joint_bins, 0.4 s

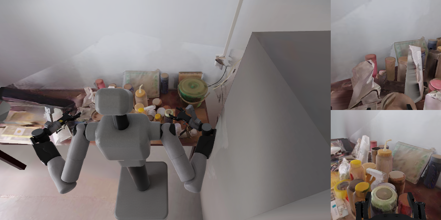R joints -61 25 60 -128 52 5 69, 245 -279 249, 66 74 -14, 75 -66 2, 70. L joints 50 18 -69 -122 -41 21 -66, 262 421 227, 89 -38 -26, -39 -92 2, 70. Camera -480 -213 1179, 62 0 -78, 0 -100 0

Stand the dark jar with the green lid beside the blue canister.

115 130 121 129 130 111 124 255 128 128 128 128 128 128 128 255
